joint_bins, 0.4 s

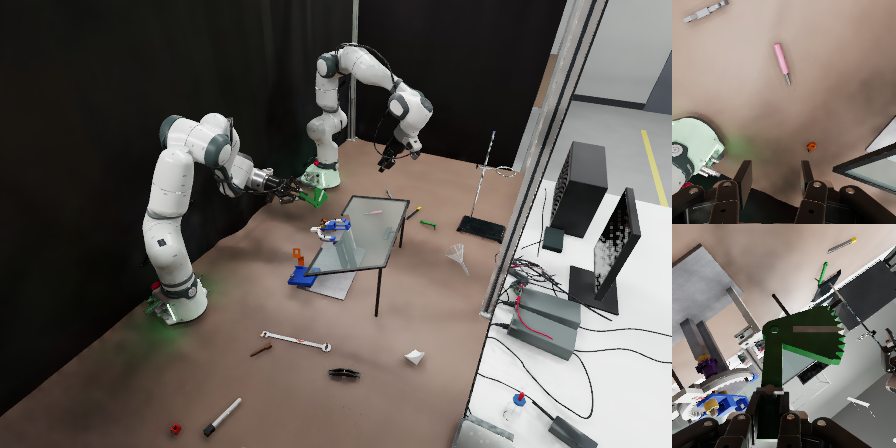R joints 56 22 45 -127 -95 92 -2, 161 41 244, 94 23 -24, -4 80 59, 19. L joints -12 0 -8 -115 -11 89 -46, 388 345 303, -47 -5 -88, 44 -88 -19, 44. Camera 954 -1103 1122, -39 70 -60, 88 48 0

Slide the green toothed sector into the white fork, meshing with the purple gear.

128 132 128 128 128 129 158 0 128 111 128 109 136 147 147 127
